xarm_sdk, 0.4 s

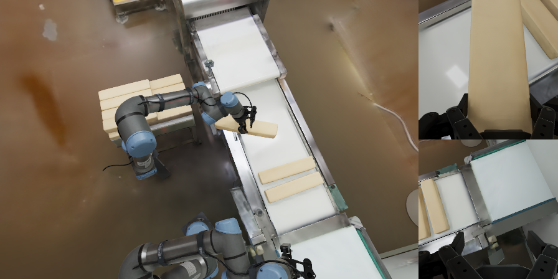R 235 -596 504, 34 -32 -88, -65 -76 2, 88. L 580 -18 220, 28 -34 -90, -76 -65 1, 79. Camera 107 -262 1493, 19 24 -95, 78 -62 0
right.set_servo_cartesian([235.3, -595.6, 503.8, 178.6, -27.8, -39.9])
right.set_gripper_position(850)
left.set_servo_cartesian([580.2, -18.2, 220.2, 179.4, -26.0, -49.1])
left.set_gripper_position(765)

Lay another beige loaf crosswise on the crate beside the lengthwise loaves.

left.set_servo_cartesian([527.0, 104.9, 219.0, 179.0, -26.4, -62.0])
